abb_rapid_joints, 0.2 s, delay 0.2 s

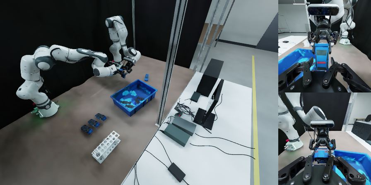R joints 40 28 21 -99 95 156 -120, 392 182 296, -1 90 -43, 100 1 -1, 50. L joints 15 -5 -32 -149 -94 114 142, 392 192 258, 1 -94 -34, -100 -2 1, 70. Camera 1220 -664 1020, -43 61 -67, 82 58 0
T_ROB_R: MoveAbsJ [39.6,27.8,21.0,-99.0,94.6,156.4,-120.4], vmax, fine, tool0;
T_ROB_R: g_MoveTo 49.8;
T_ROB_L: MoveAbsJ [15.0,-4.8,-32.1,-149.1,-93.9,114.0,141.8], vmax, fine, tool0;
T_ROB_L: g_MoveTo 69.8;

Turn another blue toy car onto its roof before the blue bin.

T_ROB_R: MoveAbsJ [39.6,27.7,21.0,-99.2,94.6,156.2,-120.6], vmax, fine, tool0;
T_ROB_R: g_MoveTo 9.9;
T_ROB_L: MoveAbsJ [18.7,-8.1,-28.8,-149.1,-87.5,108.8,138.9], vmax, fine, tool0;
T_ROB_L: g_MoveTo 70.2;
